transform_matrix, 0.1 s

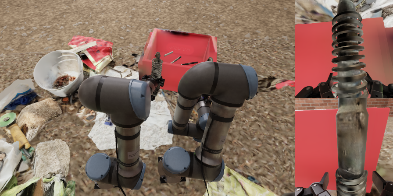R 429 -410 155, 92 -20 -34, -22 -98 -2, 88. L 532 -146 188, 82 -38 -43, 41 91 -1, 64. Camera -169 -43 982, 56 -3 -83, -8 -100 -2
right matrix: 0.326 -0.217 0.920 0.429 -0.089 -0.976 -0.198 -0.410 0.941 -0.017 -0.338 0.155; gripper: 0.088
left matrix: -0.392 0.412 0.823 0.532 0.169 0.911 -0.376 -0.146 -0.904 -0.008 -0.427 0.188; gripper: 0.064

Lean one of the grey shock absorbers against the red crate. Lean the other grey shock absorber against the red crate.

right matrix: 0.325 -0.217 0.920 0.409 -0.088 -0.976 -0.199 -0.406 0.941 -0.017 -0.337 0.163; gripper: 0.087
left gripper: 0.024
